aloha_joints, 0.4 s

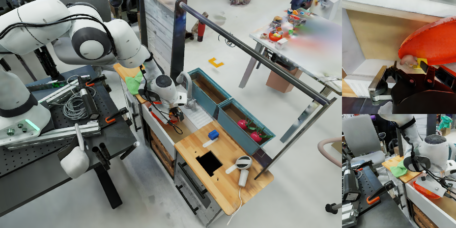R joints -10 73 2 -90 35 176 -56, 628 -121 -52, 23 5 -97, -21 98 0, 77. Camera 245 -728 927, 30 52 -80, 87 -50 1
[-0.181, 1.271, 0.043, -1.578, 0.618, 3.068, -0.986, 0.89]

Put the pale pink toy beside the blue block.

[-0.163, 1.272, 0.027, -1.577, 0.605, 3.067, -0.958, 0.37]
